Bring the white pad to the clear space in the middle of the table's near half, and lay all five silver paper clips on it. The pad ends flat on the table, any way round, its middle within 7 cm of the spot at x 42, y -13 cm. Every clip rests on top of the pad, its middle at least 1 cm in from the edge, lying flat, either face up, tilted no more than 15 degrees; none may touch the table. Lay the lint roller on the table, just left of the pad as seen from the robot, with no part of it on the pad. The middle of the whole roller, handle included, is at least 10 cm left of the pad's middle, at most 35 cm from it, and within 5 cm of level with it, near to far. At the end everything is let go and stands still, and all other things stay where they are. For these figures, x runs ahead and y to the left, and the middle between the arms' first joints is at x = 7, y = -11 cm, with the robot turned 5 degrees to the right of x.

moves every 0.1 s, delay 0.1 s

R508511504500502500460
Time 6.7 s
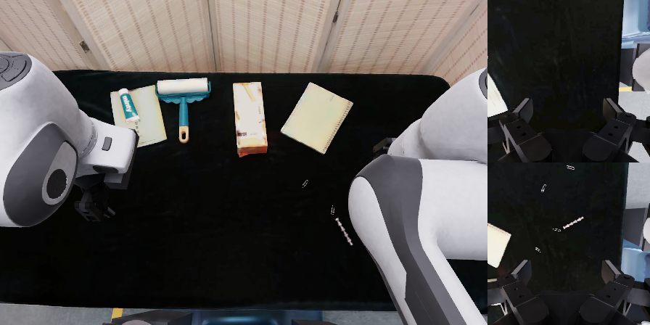C568 R563643288499600502495502400085e559559168 L440648290499600494494494400085e433559177

R516523509500504500460
R524535513500507500460
R530545514498509500461
R532550514497509500476
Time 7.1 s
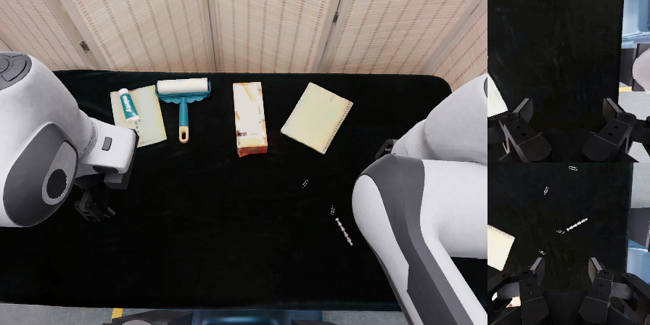C568 R566648291498600504490504401043e559558172 L440648290499600494494494400085e433559177

R526541511497507499487
R525541512497507499500
R525540512498508498500
R528544513498509498500
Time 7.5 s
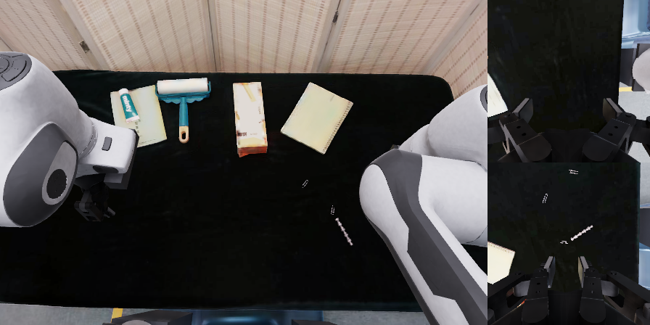C568 R573658294498600503483503402030e559554181 L440648290499600494494494400085e433559177

R524537509498507498500
R524540509498508499500
R525541510498508499500
R528545512498509498500
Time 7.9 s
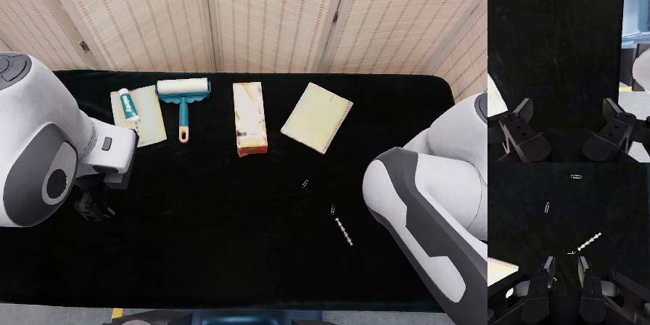C568 R579668298498600503476503403030e560552192 L440648290499600494494494400085e433559177

R523538509498507498500
R524540509497508498500
R524541511497508499500
R527544514498509499500
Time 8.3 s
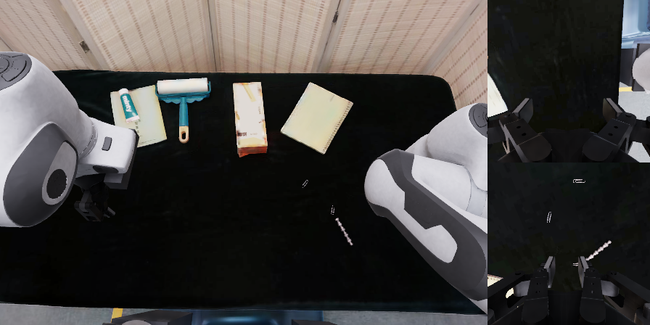C568 R585678300499600503469502405030e562551203 L440648290499600494494494400085e433559177

R523537513498507499500
R523540513498508499500
R523543514498509499500
R524546515498510499500
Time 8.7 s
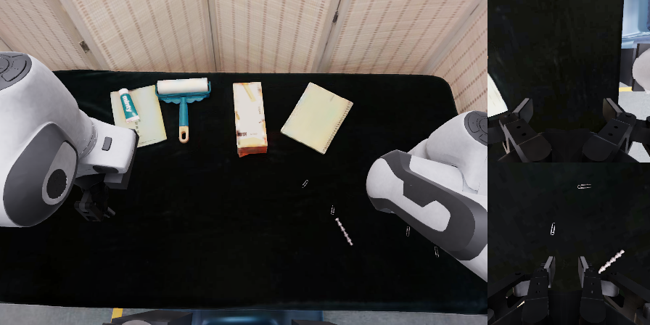C568 R591688303500600502462502407030e565552215 L440648290499600494494494400085e433559177

R520540512498508500500
R517539511498508500500
R514535510498508501500
R512532510499508501500
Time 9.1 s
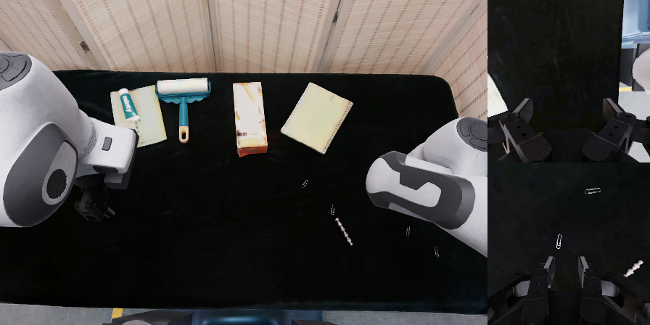C568 R596698305500600501456501410030e568555226 L440648290499600494494494400085e433559177

R511528509499508501500
R510525508499507500500
R508522506499506500500
R506519505499506500500
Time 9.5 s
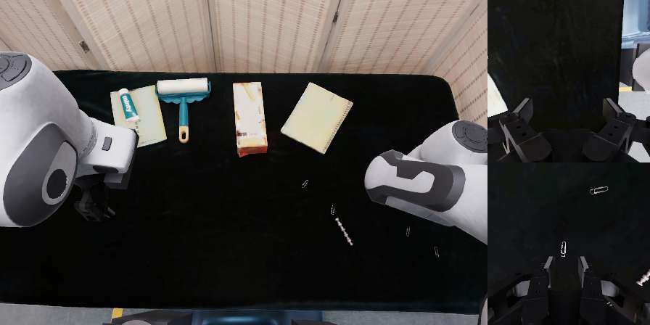C568 R598704307500600500452501412030e570557233 L440648290499600494494494400085e433559177

R505518504500505500500
R504517504500505501500
R504517503500505501500
R504517503499505501500
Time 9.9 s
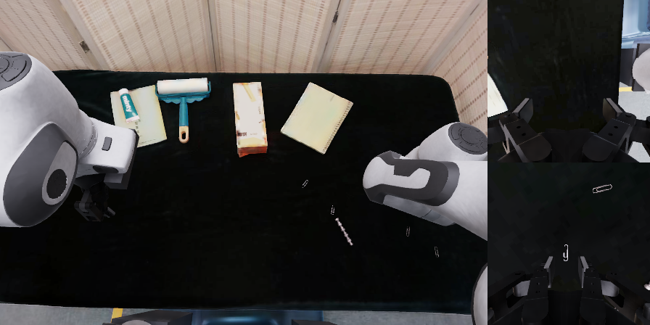C568 R599707307500600500449500414030e571558236 L440648290499600494494494400085e433559177

R504514503500503500500
R503511503
R502509503
R502508502
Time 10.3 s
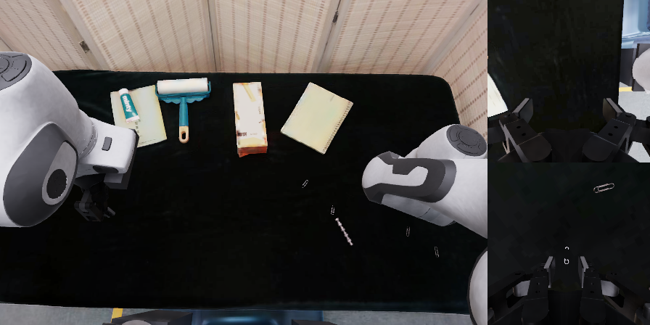C568 R599709307500600500448501414030e571559238 L440648290499600494494494400085e433559177

R502507502
R502507502
R502507502
R502507502
R502507502
R501507502
R501506501
R501504501
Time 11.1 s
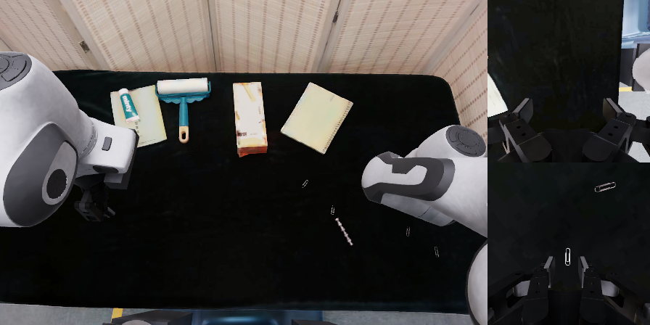C568 R600710308500600500447501415030e571560239 L440648290499600494494494400085e433559177

hold
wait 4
R498504499
R498508499
R497509498500501500500
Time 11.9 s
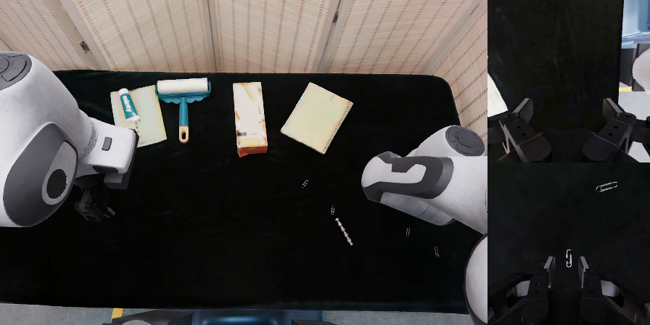C568 R600711308500600501446501416030e572561241 L440648290499600494494494400085e433559177

R497510498
R497509498
R497508499
R497507500
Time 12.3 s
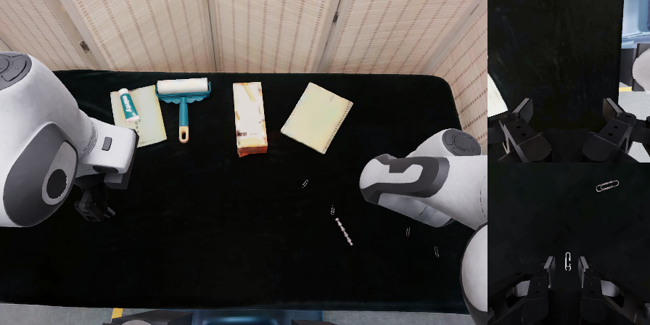C568 R600713307501600500446501416030e572562243 L440648290499600494494494400085e433559177

R497507500
R498508500
R498506501500499501470
R498504501500499501470
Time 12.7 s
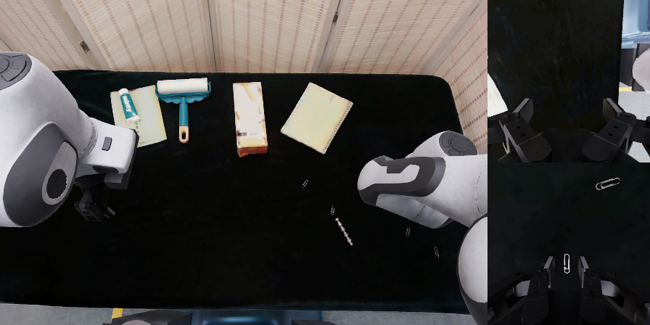C568 R600715307500600500445500416029e572562244 L440648290499600494494494400085e433559177

R499502501500499500471
R499502501500499500486
R499502500500499500493
R499502500500499500493
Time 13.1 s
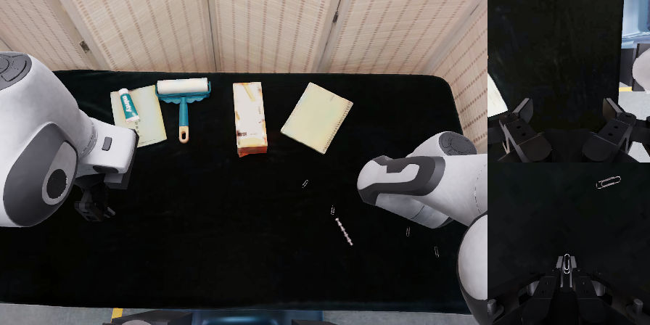C568 R600715308500600501445501416007e573563244 L440648290499600494494494400085e433559177

R499502500500499500493
R499502500
R499502500
R499502500
R499502500
R499502500
R499502500
R499502499
R499502499
R499502499
R499502499
R499502499
R499502499
R499502499
R499502499
R499502499
R499502499
R499502499
R496488503499497500493
R493475507499494500493
R483462520499489500493
R474451532499485500493
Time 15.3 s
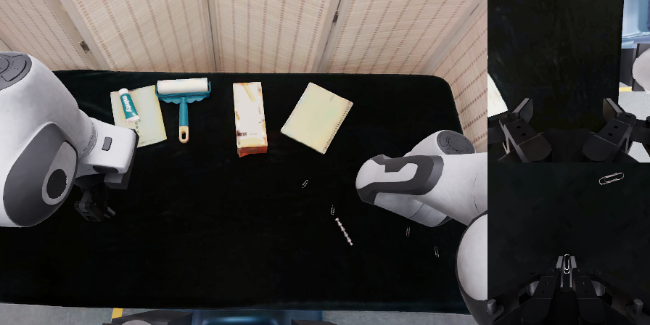C568 R598714310500600500449500414007e572562244 L440648290499600494494494400085e433559177

R470450538500484500493
R469454538500485499493
R473462533500486499493
R476471531499487498493
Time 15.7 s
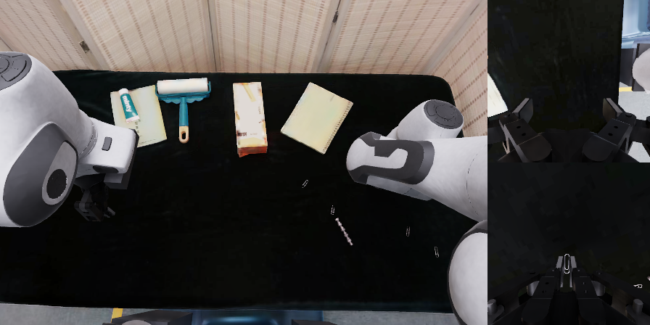C568 R587705322499600501463500407007e568561242 L440648290499600494494494400085e433559177

R477476531499487498493
R479479531499487498493
R478484534499487498493
R478488536499487498493
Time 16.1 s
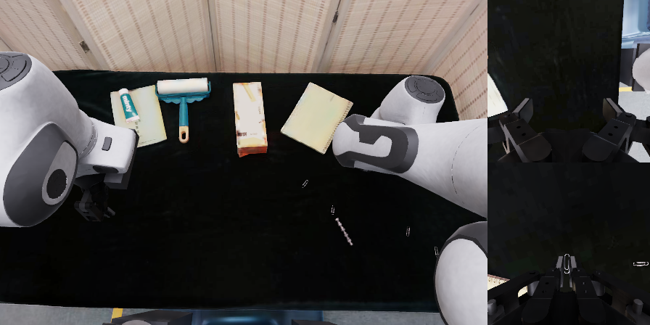C568 R578701332498600501475501403007e566562244 L440648290499600494494494400085e433559177

R479491537499487498493
R479493538498487498493
R479495539498487497493
R480496538499487497493
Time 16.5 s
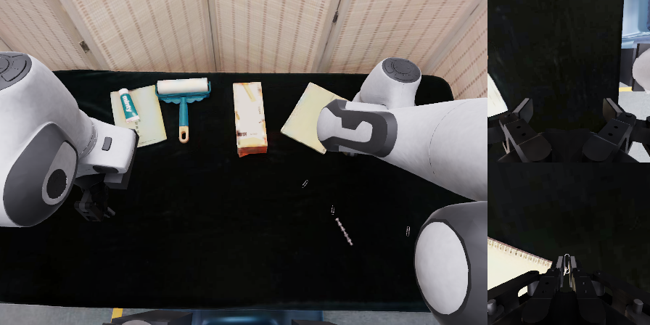C568 R569701342497600501487501401007e565566250 L440648290499600494494494400085e433559177

R480500538499486497493
R483502536499486497493
R487503532499487497493
R495498523499491496493
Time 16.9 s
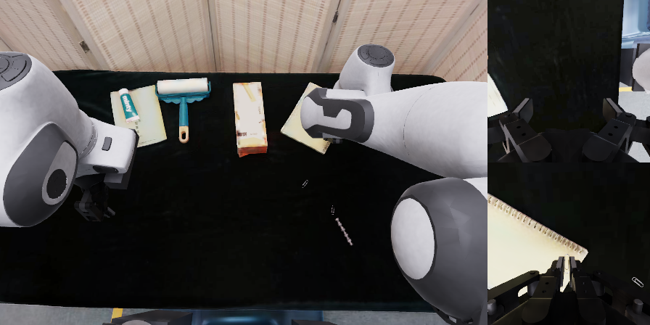C568 R560705352497600501501501400007e563571258 L440648290499600494494494400085e433559177

R500500517499491496493
R503499512499490496493
R504499510499490496493
R505497508500491496493
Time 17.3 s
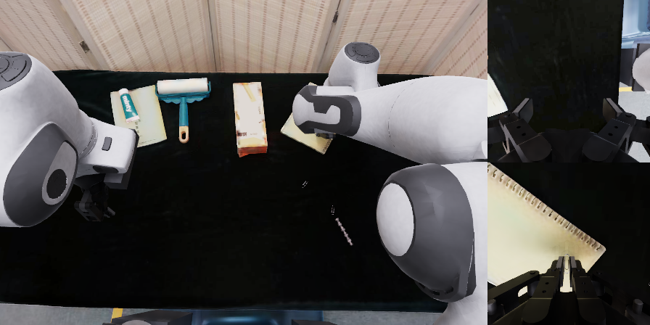C568 R557710356497600500509500400007e563576262 L440648290499600494494494400085e433559177

R506496507500494496493
R507495506500496497493
R508494506501498497493
R508493505501498497493
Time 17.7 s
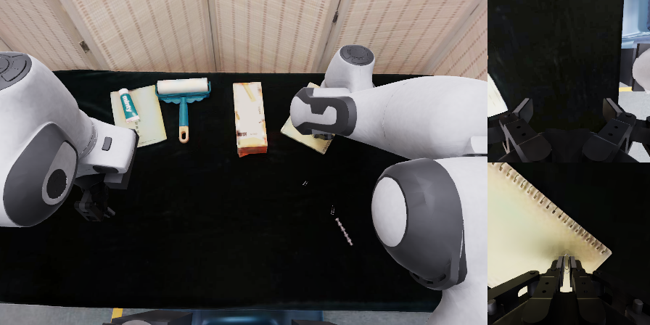C568 R557713356497600499513499401007e563578264 L440648290499600494494494400085e433559177

R508493506501499497493
R508494506502499497493
R508493506502499497493
R508493506502499497493
R508493506502499497493
R508493506502499497493
R508493506502499497493
R508493505501499497493
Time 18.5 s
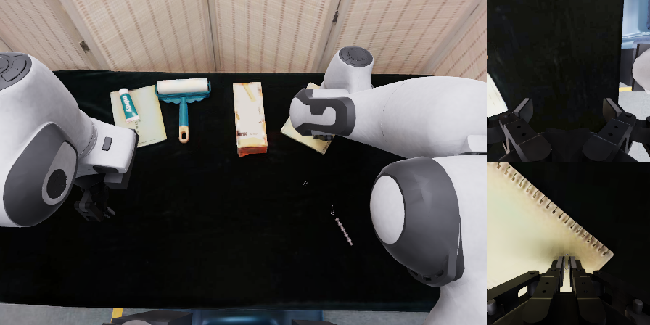C568 R557714357497600499514500401007e563579265 L440648290499600494494494400085e433559177

R508493503
R506493502
R504494501
R503494500
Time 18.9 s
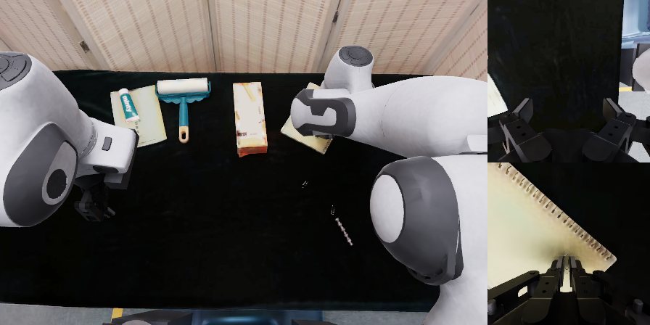C568 R558713358499600500515500401007e563579265 L440648290499600494494494400085e433559177

R503494499
R503494499
R503494499
R503493499
R503493499
R503494499
R503494498
R502494498
R502494498
R502494498499501499523
R502494498499501499523
R502494498499501499523
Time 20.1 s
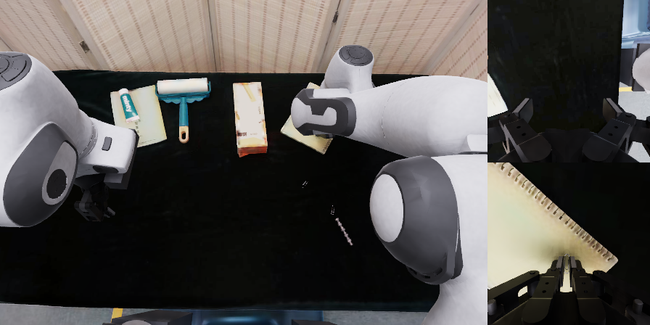C568 R558713358499600501515501401017e563579265 L440648290499600494494494400085e433559177

R502495497499501499512
R501495497
R500495497
R500496497
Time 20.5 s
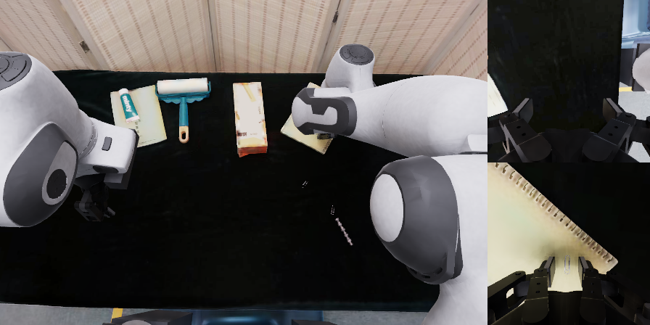C568 R559713359499600500515500401030e563578265 L440648290499600494494494400085e433559177

R500496496
R499496496
R499496496
R499496496
R497486490500497499500
R495477483500492499500
R490474470500487499500
R486474456499483500500
R484478449499483501500
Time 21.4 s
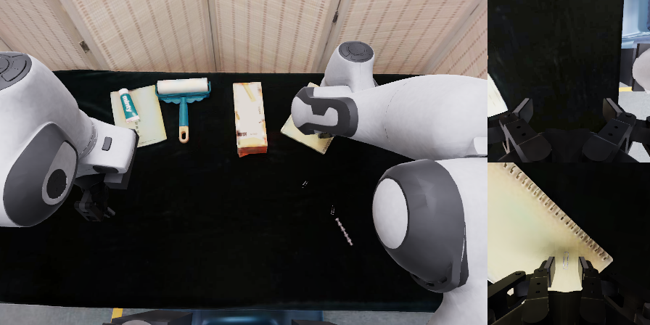C568 R558708356501600500523500403030e563575262 L440648290499600494494494400085e433559177

R484484443499482501500
R484489442500481501500
R486493446501481501500
R486498446502481501500
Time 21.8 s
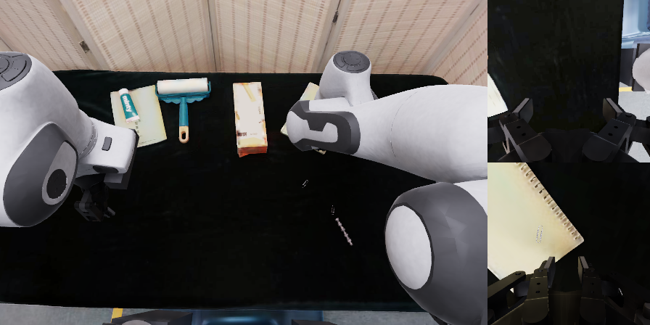C568 R553705343501600498539498408030e561568254 L440648290499600494494494400085e433559177

R487501446502481501500
R488503449502482501500
R490506452502482501500
R491508458502482501500
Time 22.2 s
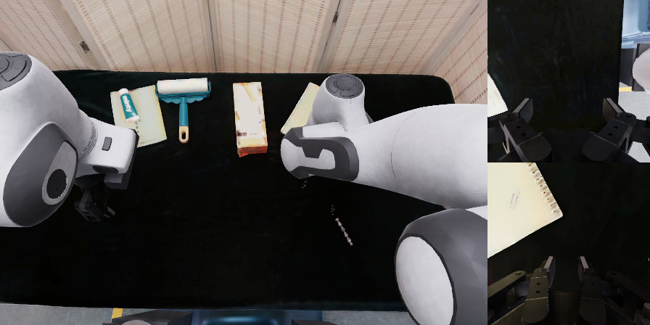C568 R548707330501600498554498416030e561564249 L440648290499600494494494400085e433559177

R493508464502483501500
R496506472502487501500
R498507479502486501500
R499507484502486501500
